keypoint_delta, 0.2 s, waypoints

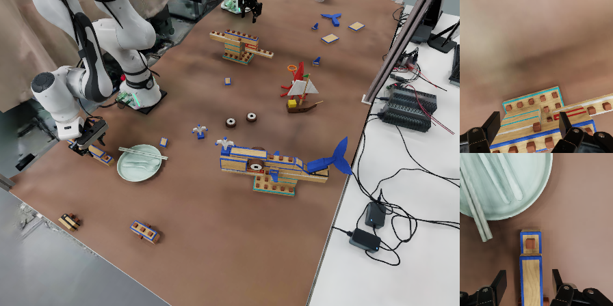R -551 826 598, -1 100 2, -50 1 -87, 60. L 94 704 1371, -2 100 1, 73 2 -69, 74. Camera 901, -1 82 57, 100 1 0

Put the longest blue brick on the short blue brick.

R504525498504501498500499490 L499500501505500496499501503
